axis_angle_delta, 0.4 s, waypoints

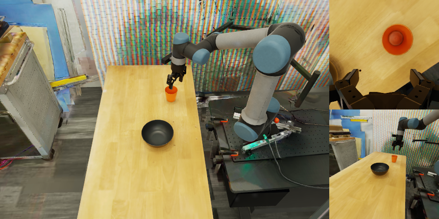R 433 -224 177, 6 7 -100, -67 -74 -9, 85. Camera 542 789 1140, -3 -65 -76, -100 4 0

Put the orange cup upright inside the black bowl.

position: -0.8 -6.3 -6.5; rotation: 0.72 -0.69 0.00 1.6
